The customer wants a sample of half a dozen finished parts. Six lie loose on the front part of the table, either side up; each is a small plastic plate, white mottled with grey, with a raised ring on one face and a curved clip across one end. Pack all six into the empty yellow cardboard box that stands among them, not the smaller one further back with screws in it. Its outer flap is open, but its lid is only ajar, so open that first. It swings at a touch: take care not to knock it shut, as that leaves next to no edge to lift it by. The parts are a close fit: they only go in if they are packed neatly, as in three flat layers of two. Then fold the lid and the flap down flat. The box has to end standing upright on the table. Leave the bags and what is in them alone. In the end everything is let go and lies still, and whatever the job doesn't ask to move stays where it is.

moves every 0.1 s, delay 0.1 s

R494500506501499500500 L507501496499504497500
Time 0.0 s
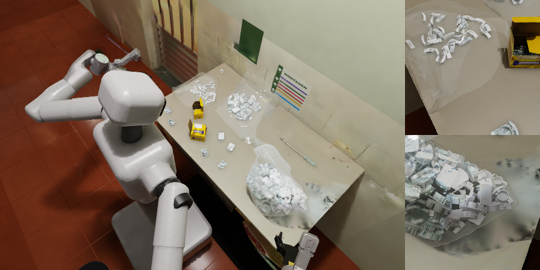C556 R584732303530556577593502463070e485702249 L438738488578559519524500403070e343704411

R488499513502498500500 L514501492499509495500
R473495523506500499500 L526504486494514479500e508533514
R461491529509503499500 L534506482489518465500e513546519
R450497537512501496500 L540509480489522460472
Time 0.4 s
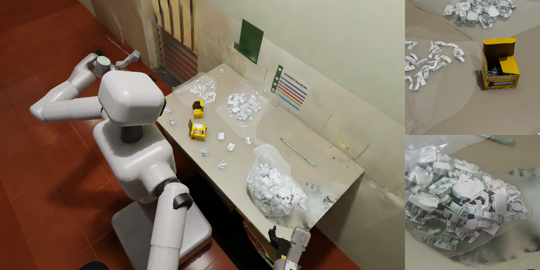C556 R575730310530551581593504463070e476705251 L448738483594535499503490401070e346712418

R446505543515499492500 L544511477493526462472
R447509548516495492471e447518524 L549513474502530472480
R449510550516492493471e459511522 L552513474511531480495e543512580
R453512553515487495480 L554507476518529486500e547497580
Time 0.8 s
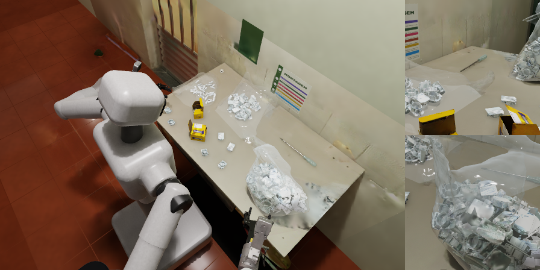C556 R554732329528529591596500471047e459713257 L466742472591494460460501409042e358725438

R457513554514485497495 L552509478520526492500
R464511560509481497500e518507494 L548505481521523495500
R469510564505479496500e536505486 L546501484521521496500e553495544
R473511569499477494500 L543496487520519494500e551481543
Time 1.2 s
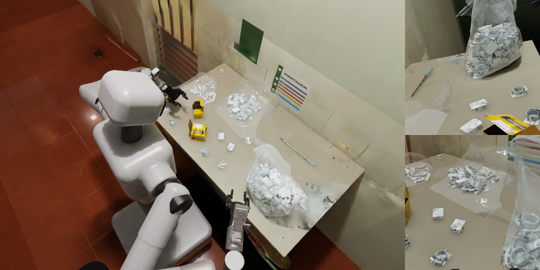C556 R540738348510517598600499490042e460717259 L483746465575501434435524427042e374725460

R477510571497477492500 L539498489521518493500
R478508573494478488500 L532499489526518498500
R478508573491479486500 L527499487532519503500
R476505570488482485500 L521497488536518510500
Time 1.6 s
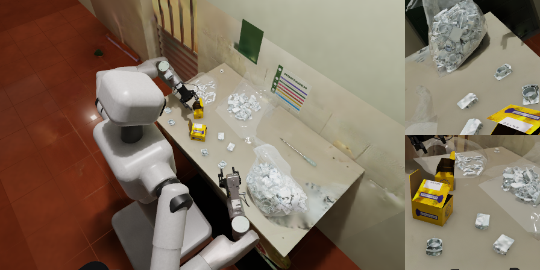C556 R530744375484524596597489519042e486721256 L496748460556524421421544457042e392717473

R477504566485486483500 L516499488540518516500
R480500552483488483500 L513500490539517517500
R485497541482489483500e576502545 L511505492540516518500e549433511
R494496529480489482500e566507553 L511503494532513514500
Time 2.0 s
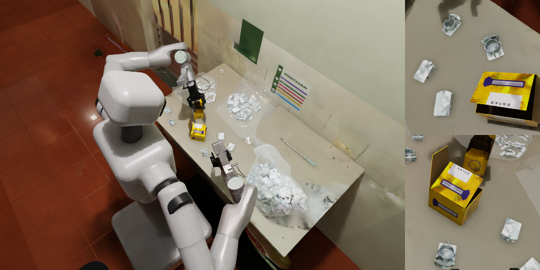C556 R521748397474547584590479539042e518721265 L502751455528570434406535496042e406701481

R498495522478487481500e563507562 L510499497523510509500
R502493516477484481500e564497568 L505499499510505504500
R505492512476483481500e564482573 L501500500503501501500
R509492508474482482500e561465574 Le501486499
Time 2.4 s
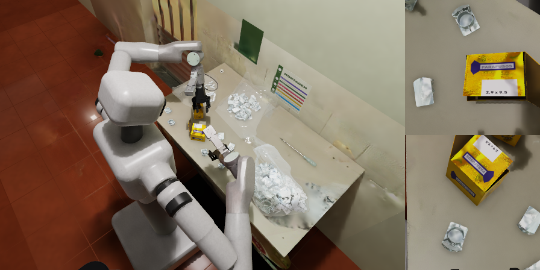C556 R518751401473575560576478561042e538720286 L505751454513587452404522514042e418686482

R510492505473482482500e555452574 Le501483498
R513492502472481483500e548432571 L499500502
R513493500472481484500e538410567
R517494498472479485500e524394566
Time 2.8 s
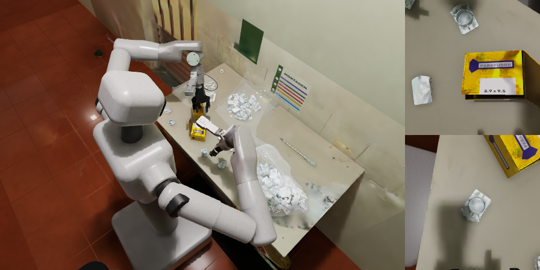C556 R519752401476593527556491582042e553703309 L504751454513587453404522514042e418682481

R519495496471477485500e507385570 Le503483497
R524495495473472484500e490387571 Le503480496
R527495495476467484500e473397570 L499499503
R528495496485463485500
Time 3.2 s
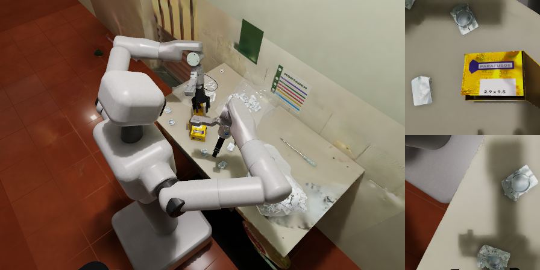C556 R521753398484598491528513595042e555675328 L504751454513587453403522514042e419679481

R524496497493461488500
R515501493497460493500e485474512 Le503484496
R513502491499459494500e490480501 Le504481495
R510502490501464494500 L499500502
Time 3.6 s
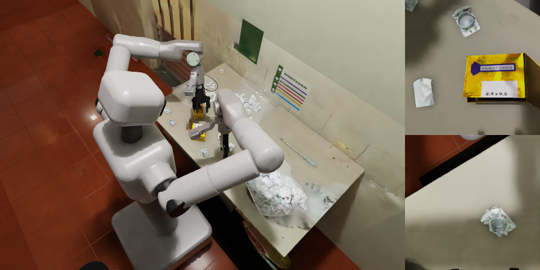C556 R529753396507598480474521594042e547657340 L505751454513587452404522514042e419677480

R507503492502468495500
R505503494501478497500
R502502496501487498500e491484498 Le504486496
R501501499501495499500e490484501 Le504487496
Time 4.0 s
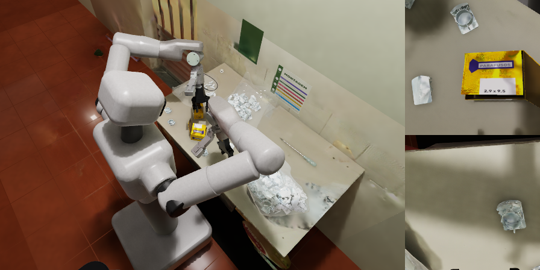C556 R532755394519598489440521577042e546653337 L505751454513587452404523514042e420675480

R503498498
hold
hold
hold
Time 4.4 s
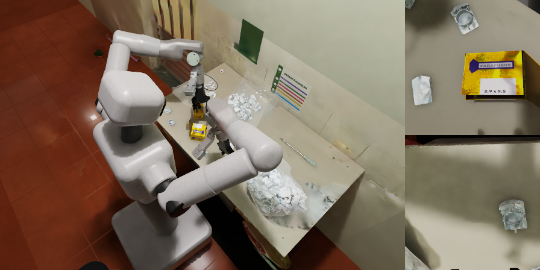C556 R533754394521597489439522577042e544650337 L504751454513587453403522514042e420673479

hold
hold
hold
hold
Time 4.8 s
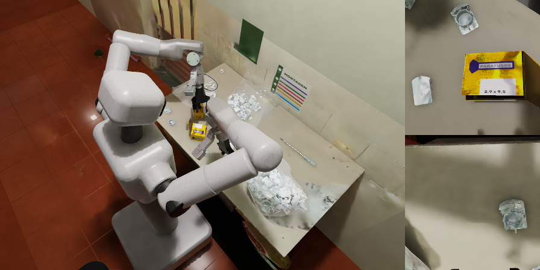C556 R533754394521597489439522576042e544650337 L504751454513587453403522514042e420672479

hold
L500505499501500502500
L500510498503501503500
L500520496506501507500
L500528493507501510500
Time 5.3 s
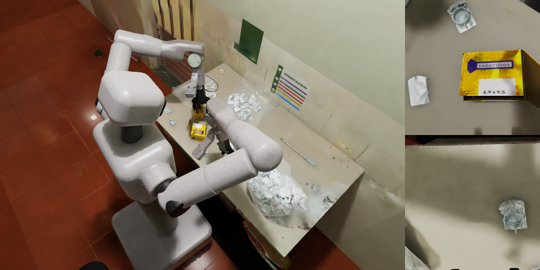C556 R533754394521597489439522576042e544650337 L505754454510589455403519515042e423672478

L499532490508501511500
L498532490508501511500
L497521486506501508500
L496512483503501505500
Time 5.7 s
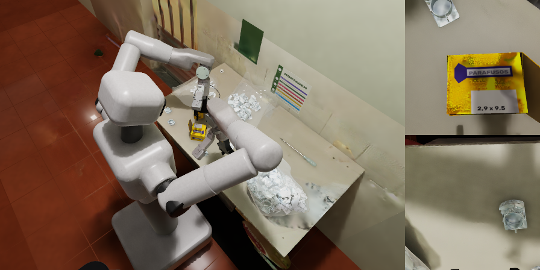C556 R533754394521597489439522576042e544650337 L504766449496594465401502517042e434671476

L496501481
L496494481
L497486483
L498481484
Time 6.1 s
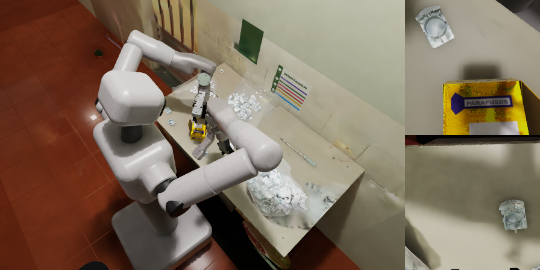C556 R533754394521597489439522576042e544650337 L503764442493594466402499517042e436670475

L497483483
L496486481
L496491478
L496494477
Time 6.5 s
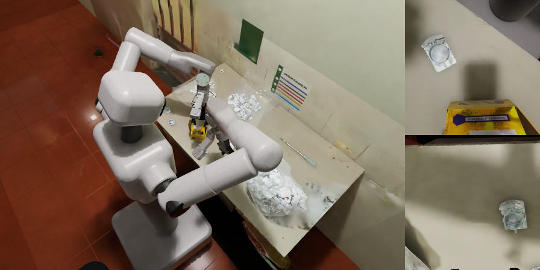C556 R533754394521597489439522576042e544650337 L502759436493594466402499517042e435667474

L496499477
L496503478
L497503484
L497502489e503494496
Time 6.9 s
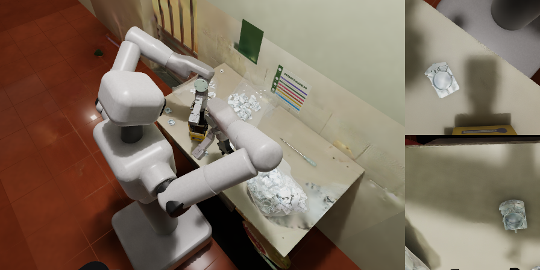C556 R533754394521597489439522576042e544650337 L501759428494594466402500518042e436665473

L500501501e500496498
L500501512
L503500528
L504500539
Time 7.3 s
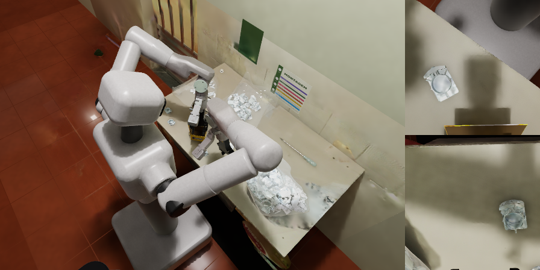C556 R533754394521597489439522576042e544650337 L500760429493594466402500519042e436665473

L498501536
L490502527
L481503516
L477503510
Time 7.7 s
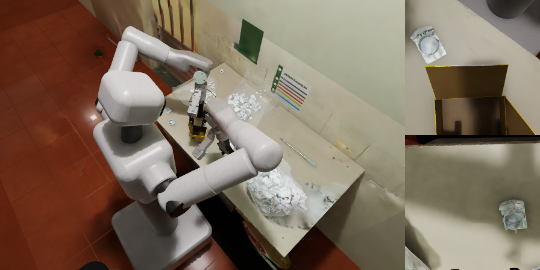C556 R533754394521597489439522576042e544650337 L498760441494594466402500518042e431666475

L480503505
L485502504500499500500
L504493501500497500500e497503502
L521484498500496500500e511499498
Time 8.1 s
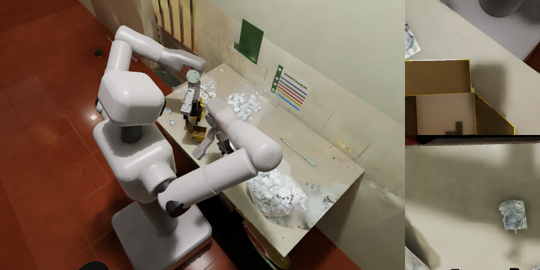C556 R533754394521597489439522576042e544650337 L492761443493594466401499517042e426667476

L544485495500495499500
L556492494501494499500
L558506497501494500500
L555517500501494500500
